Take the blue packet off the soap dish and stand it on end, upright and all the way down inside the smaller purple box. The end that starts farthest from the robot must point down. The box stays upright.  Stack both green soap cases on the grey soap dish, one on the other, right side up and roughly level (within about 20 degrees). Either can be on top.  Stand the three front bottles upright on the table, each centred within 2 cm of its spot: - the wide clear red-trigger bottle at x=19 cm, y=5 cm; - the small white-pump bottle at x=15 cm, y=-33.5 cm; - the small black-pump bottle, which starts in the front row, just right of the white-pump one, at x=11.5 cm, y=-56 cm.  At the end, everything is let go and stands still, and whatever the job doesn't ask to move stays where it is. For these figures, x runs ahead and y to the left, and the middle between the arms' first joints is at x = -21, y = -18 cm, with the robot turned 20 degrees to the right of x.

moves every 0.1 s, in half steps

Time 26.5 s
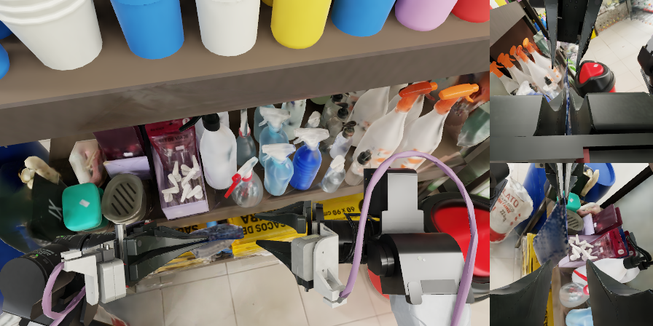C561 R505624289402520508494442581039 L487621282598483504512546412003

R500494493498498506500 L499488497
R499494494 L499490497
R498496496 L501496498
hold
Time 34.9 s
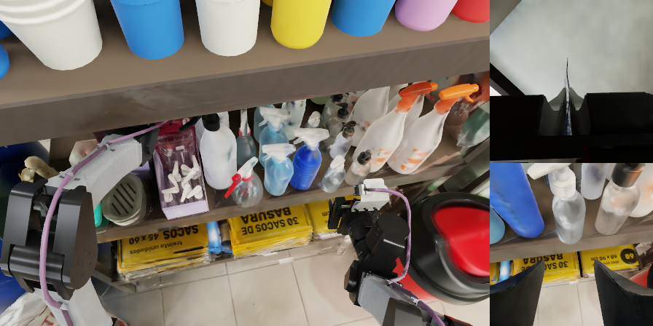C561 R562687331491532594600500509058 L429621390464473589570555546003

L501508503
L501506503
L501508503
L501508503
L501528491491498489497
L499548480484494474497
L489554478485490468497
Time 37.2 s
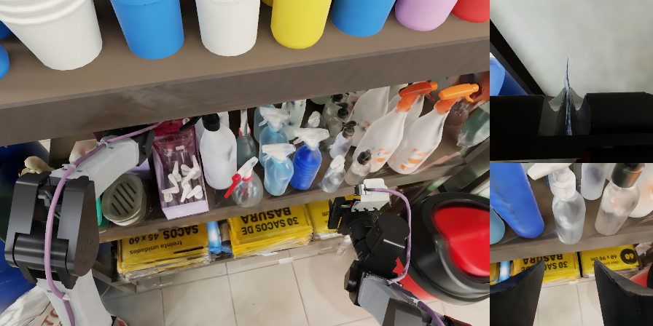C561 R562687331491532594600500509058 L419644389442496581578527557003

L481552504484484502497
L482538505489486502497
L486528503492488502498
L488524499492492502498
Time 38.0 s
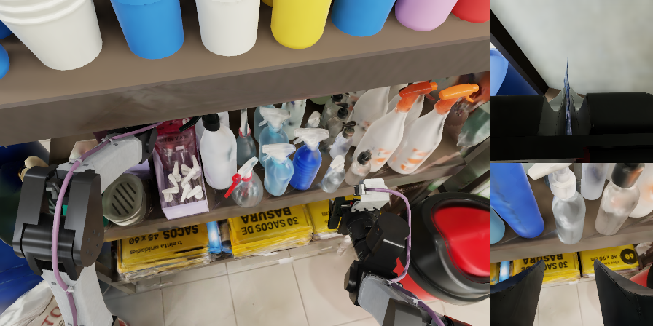C561 R562687331491532594600500509058 L417649390437499578574530560003

L494512501
L496504499
hold
hold
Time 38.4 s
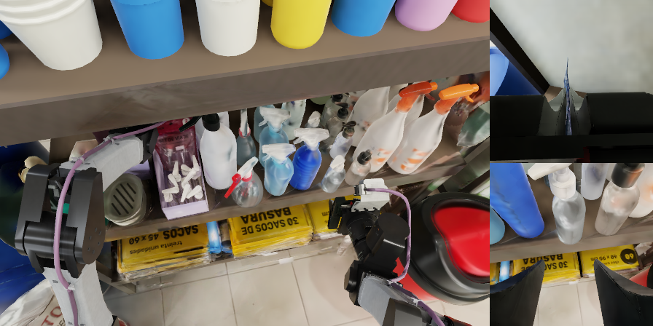C561 R562687331491532594600500509058 L417650390437500577573532560003

hold
hold
L498498499500500500528
L498498499501500498528
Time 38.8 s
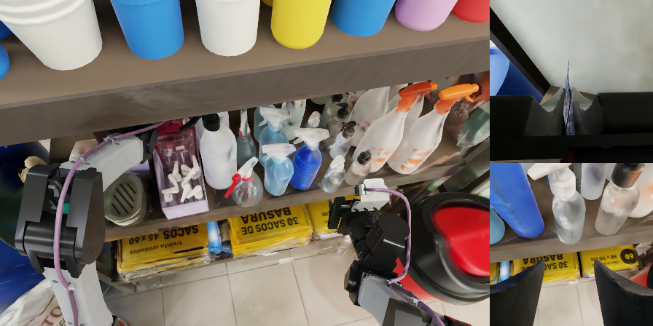C561 R562687331491532594600500509058 L416650390437500577573532560019

L498498499501500498520
hold
hold
hold
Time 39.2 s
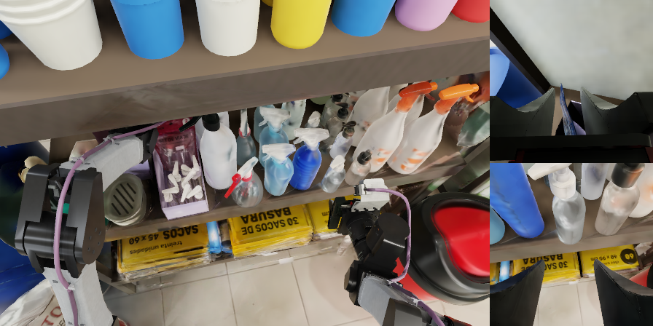C561 R562687331491532594600500509058 L416650390437500577573532560030

hold
L494484494502504508500
L492470487502510518500
L487444477504512529500
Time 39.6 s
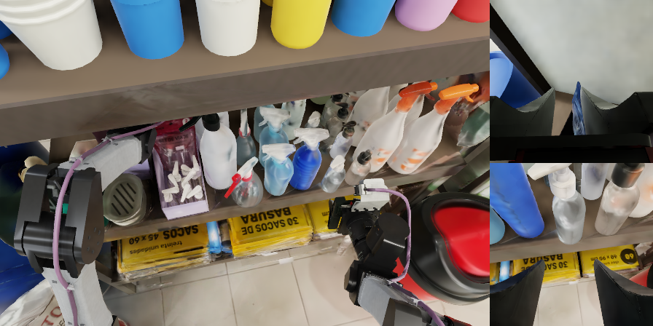C561 R562687331491532594600500509058 L415647389437495577572533561030

L487434469499516538500
L483420450503516546500
L477414434507516551500
L479442421503512553500
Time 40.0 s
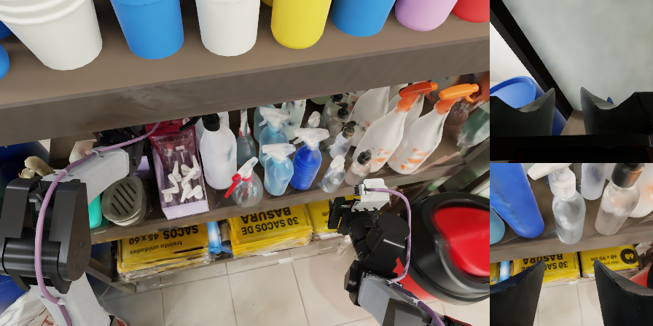C561 R562687331491532594600500509058 L409635381442477578567540562030

L486470418498508549500
L496492432492508543500
L506510431489506534513
L510516425489506527513
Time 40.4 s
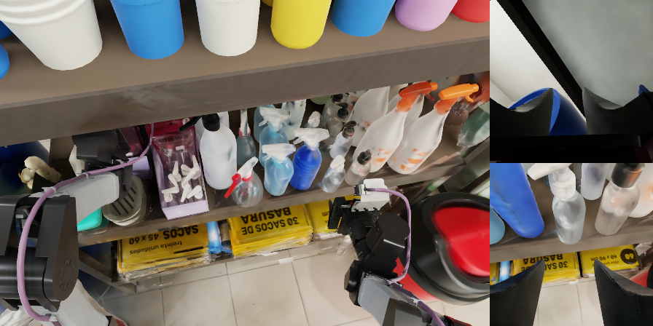C561 R562687331491532594600500509058 L406633369448468579560552561038

L514520415492506523507
L511510437493506517500
L513524441492506509514
L517536436491508503514
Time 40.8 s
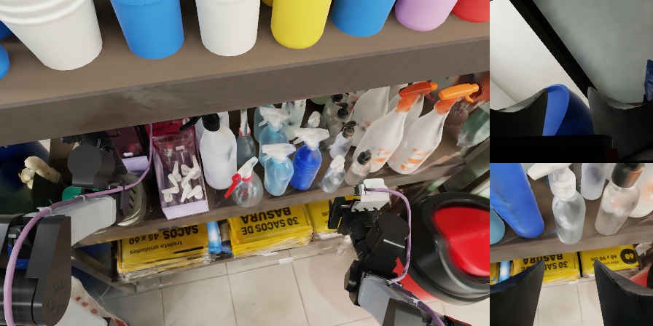C561 R562687331491532594600500509058 L407637359450468580557557559052

L520548424488508499508
L519532443493508500500
L521534444493508493513
L527544439488510485513
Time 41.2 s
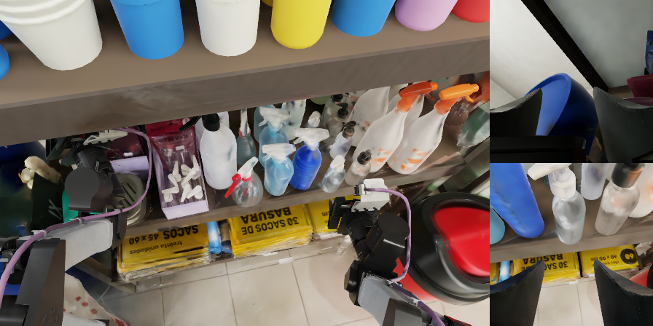C561 R562687331491532594600500509058 L407643349451474583558561554064

L531556426486512478508
L523538445495508482500
L520542446494506477512
L523560441486508474512
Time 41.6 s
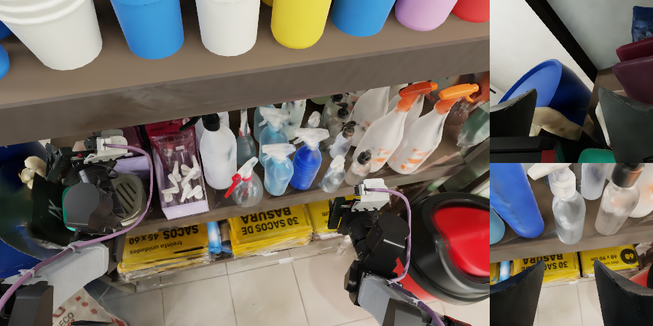C561 R562687331491532594600500509058 L410649340451485586565559547077

L523558431489508471507
L523552431493506464507
L523562431491504460506
L520556441495504465500
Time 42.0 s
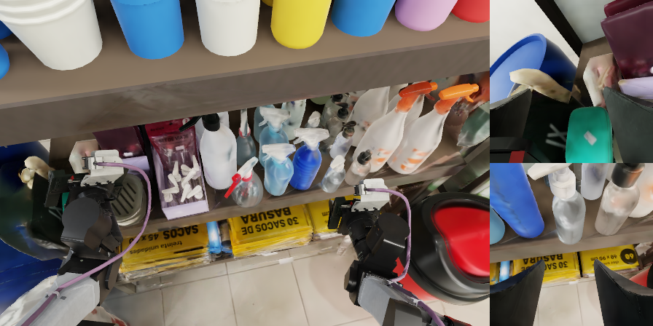C561 R562687331491532594600500509058 L412657329452501588575552541086

L518556442497502462500
L518568437492500458500
L518560449493500464500
L516556451498498460500
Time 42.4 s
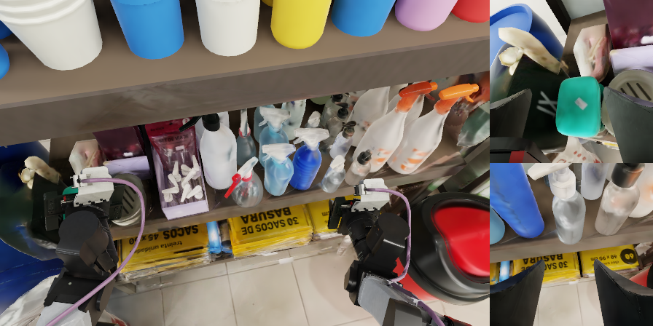C561 R562687331491532594600500509058 L414664320452516586583541539086

L517566446494496455500
L514552461497498464500
L516548470503496463500
L512558467497496464500
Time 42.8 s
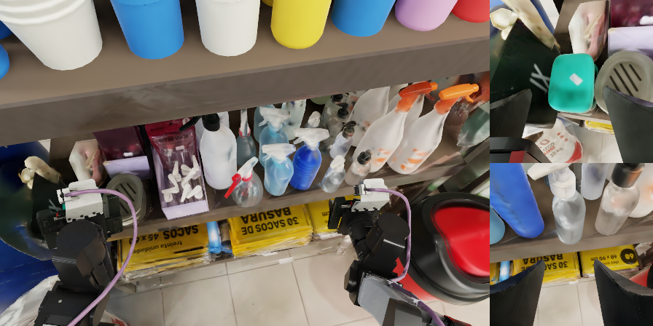C561 R562687331491532594600500509058 L415669312452525584587527541086

L510562463495496465500
L510548478499498473500
L511546483499500477500
L511548481495500479500
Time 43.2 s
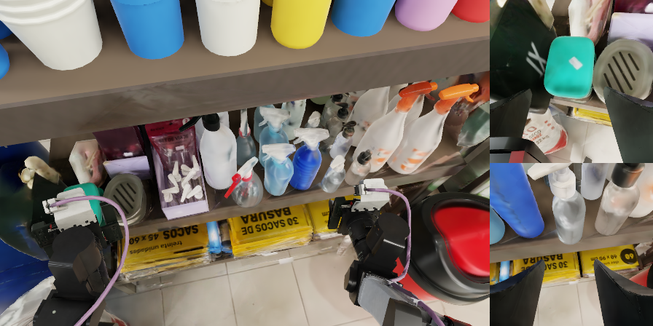C561 R562687331491532594600500509058 L415672308452532582588517545086

L509550480493500481500
L510546482495500482500
L510544485497502483500
L510544485496502485500
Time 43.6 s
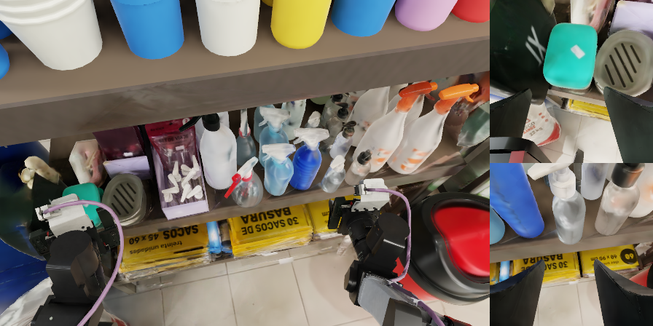C561 R562687331491532594600500509058 L414675306453535581588511546086

L510544485495502487500
L510544485493502486500
L508540488493502488500
L509534494496502492500
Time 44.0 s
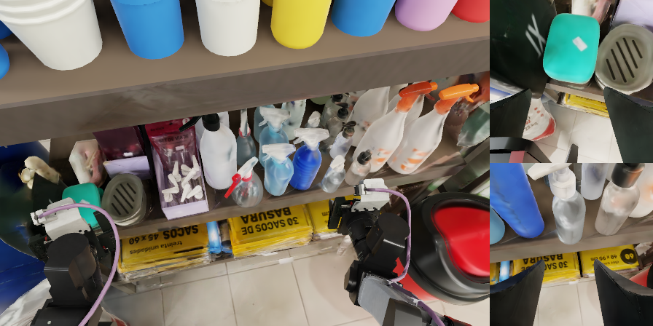C561 R562687331491532594600500509058 L414677304454538580588507548086

L511532495496504495500
L511532495495504497500
L511530495495504497500
L511530495495506497500
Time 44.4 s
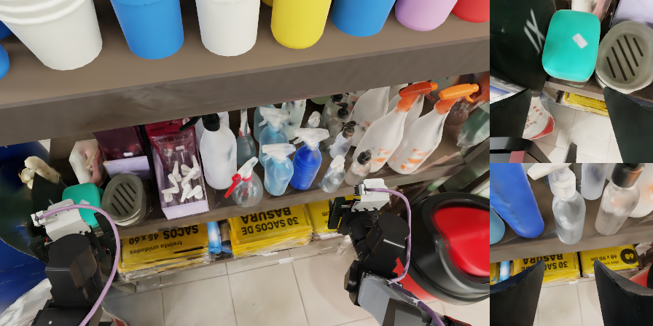C561 R562687331491532594600500509058 L414679304454539579588506548086

L508522498497504498500
L507512500
L504506501
hold
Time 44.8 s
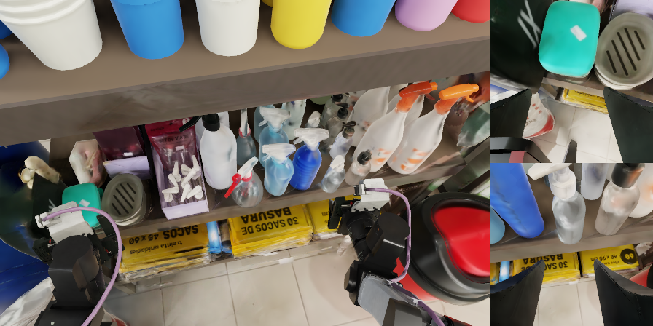C561 R562687331491532594600500509058 L415681303455541579588506547086

hold
hold
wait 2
L492508516
L484516530
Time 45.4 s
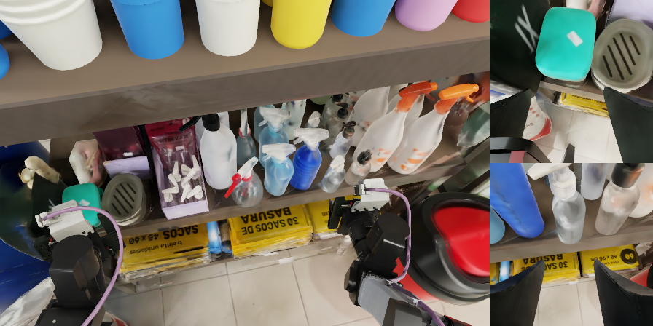C561 R562687331491532594600500509058 L415680306456538581588504547086

L479528534493500500500
L477534530490502500500
L475516536493502503500
L476502539496502502500
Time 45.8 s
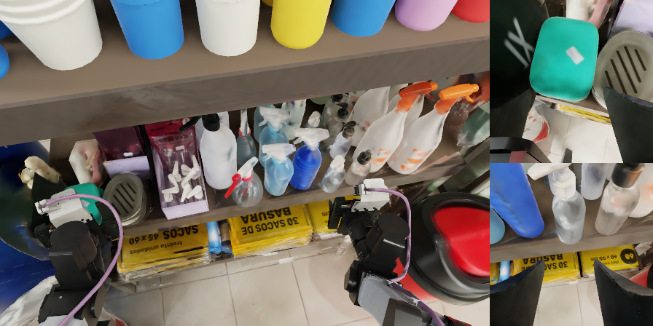C561 R562687331491532594600500509058 L412684313455540580588503548086

L480492533
L479480534
L478468540506502506500
L478468540507502507500
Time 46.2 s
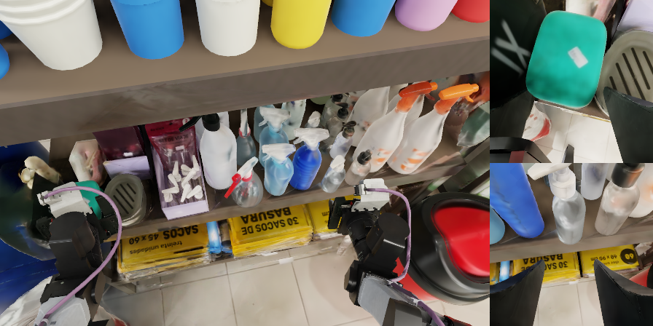C561 R562687331491532594600500509058 L410687316456543579588504547086

L479472534506502506500
L484478523
L487482515502502504500
L489486509501500503500
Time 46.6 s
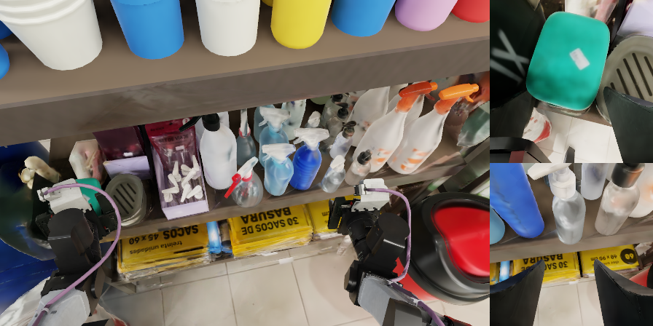C561 R562687331491532594600500509058 L409687318456543579589505546086

L491490506
L489490505499500504500
L489490505
L489490505
L489490505
L489490505
L489490505
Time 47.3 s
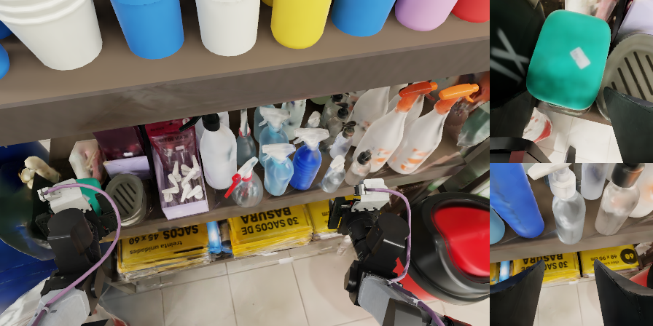C561 R562687331491532594600500509058 L409688318457543579589505546086

L491488506
L494488506
L494488506
L497490505
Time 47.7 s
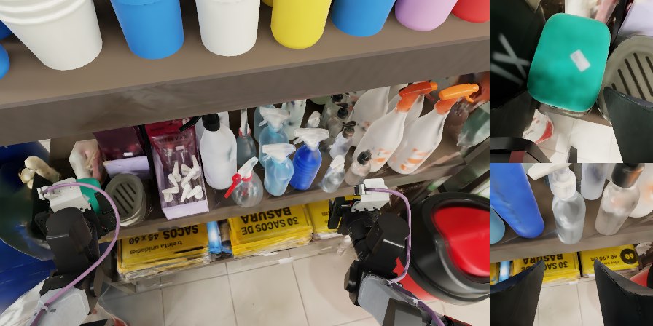C561 R562687330491532594600500509058 L408687318457542580589506545086

L498494503
hold
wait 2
L496498499501500498500
L491498499500504500500
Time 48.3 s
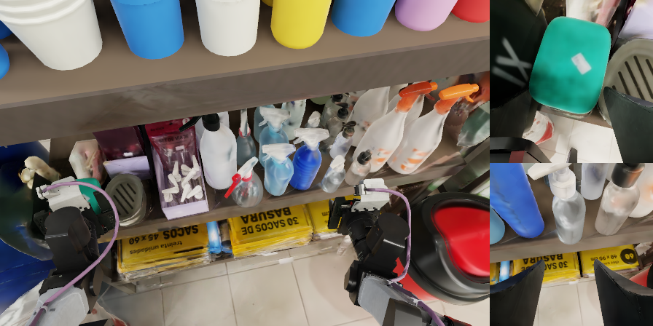C561 R562687330491532594600500509058 L407687318456542579589506546086

L492498504
L498500511500508500500
L500500517501508498500
L499500519501506498500
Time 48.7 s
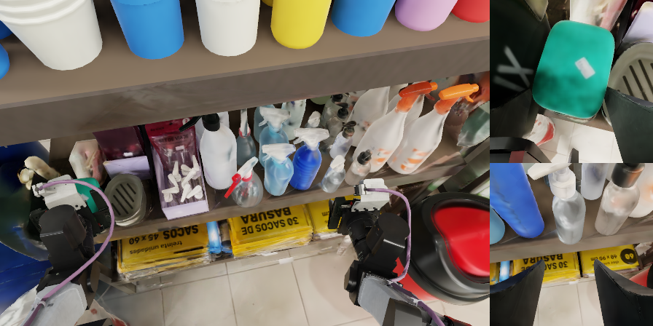C561 R562687330491532594600500509058 L406686320457542580589506545086

L501500513
L503500507
L503502502
L503502502
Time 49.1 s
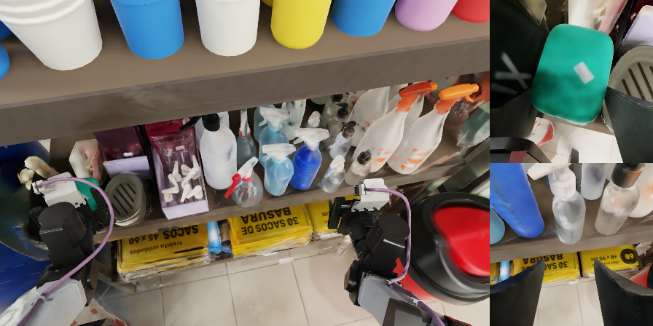C561 R562687330491532594600500509058 L406686321457542580589506545086

L503502502
L504502501
L504502501
hold
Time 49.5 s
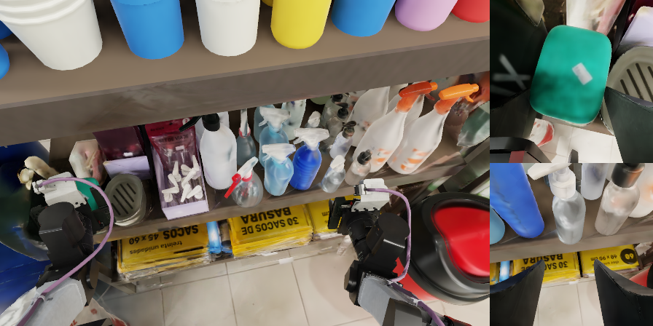C561 R562687330491532594600500509058 L406686321458542580590506544086

hold
hold
L501502498498500499460
L501502498498500499460
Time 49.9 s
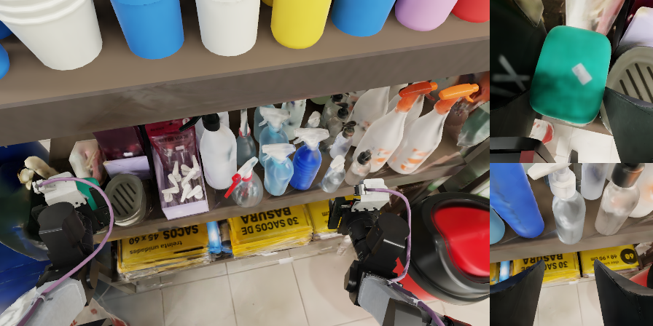C561 R562687330491532594600500509058 L406686321458542581590506544082

L501502498500500500460
L501502498500500500460
L501502498498500499460
L506464494
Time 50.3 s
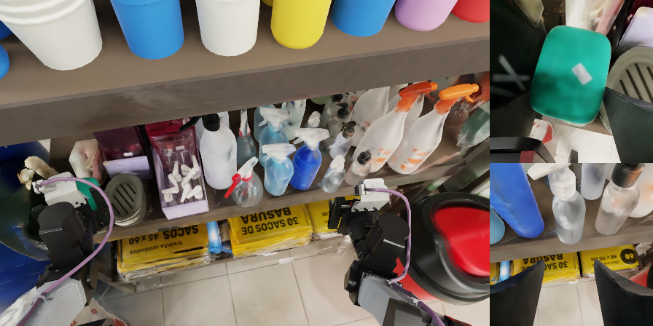C561 R562687330491532594600500509058 L406686321459543580590506543082

L513426492
L527410499506502502490
L540404515514502505490
L558442518511502502490
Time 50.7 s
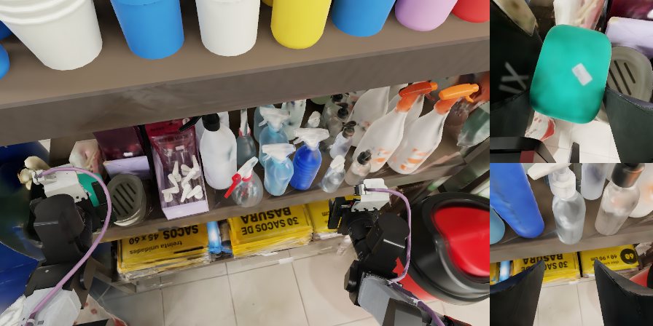C561 R562687330491532594600500509058 L413676320463545582592507538082

L566476513507498500490
L549490509506494499490
L542498506506490499490
L539502507504488501490
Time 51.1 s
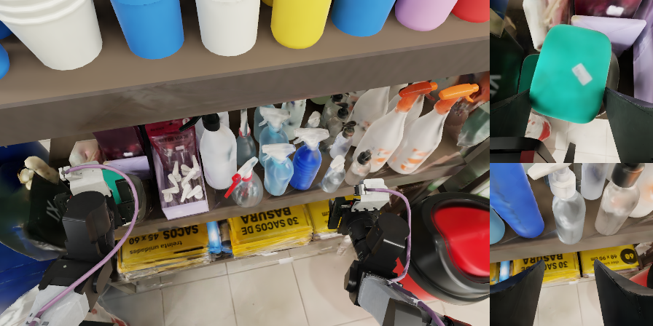C561 R562687330491532594600500509058 L424676322467544583594507533082

L539504507504490501490
L519508508507488500490
L503510509508488498490
L497520505506488499490
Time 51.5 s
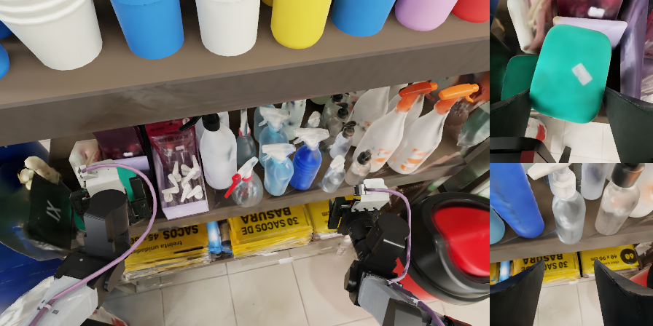C561 R562687330491532594600500509058 L429677325467542585594506534082

L498532496500492500490
L497534491497494501490
L496530492497494501490
L493526496497494501490
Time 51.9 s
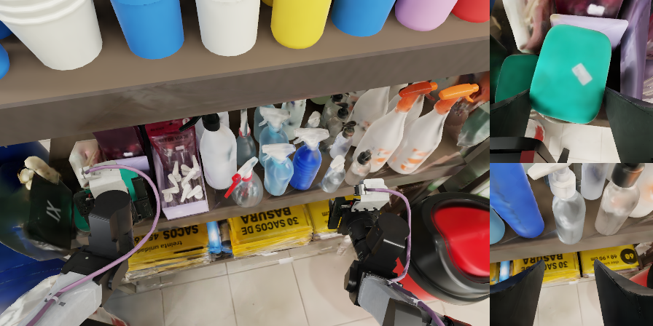C561 R562687330491532594600500509058 L430679326466541585594505535082

L492530497497494501490
L491532499497494501490
L492528494496494502490
L492522490496494502490
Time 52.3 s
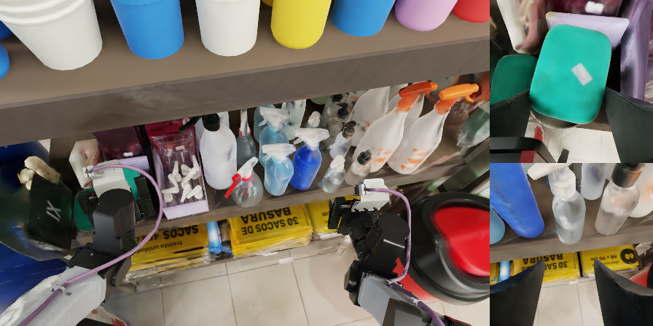C561 R562687330491532594600500509058 L430682327466542584594505535082

L492516487
L491514489
L492514487
L491514489
L492512490
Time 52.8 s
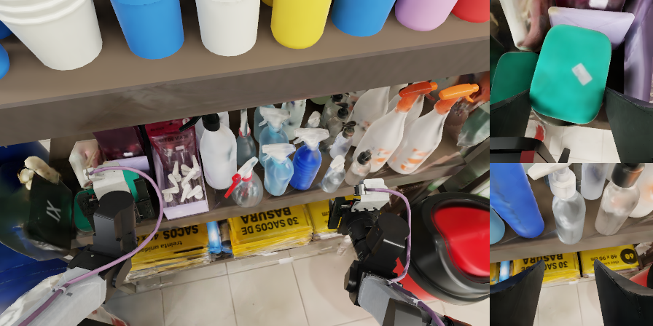C561 R562687330491532594600500509058 L429683326465542584593507536082

L496506495
hold
hold
hold
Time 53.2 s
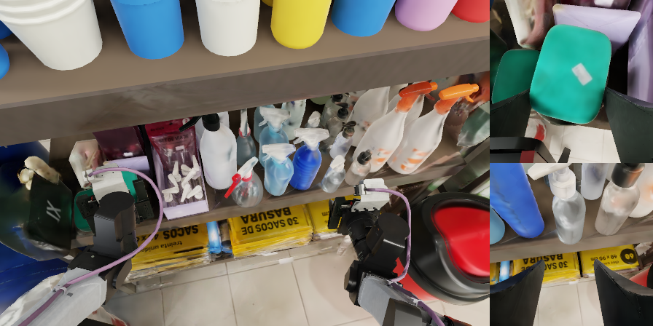C561 R562687330491532594600500509058 L428684325463542583592507538082

hold
hold
L500500500498502499514
L500500500498502499506
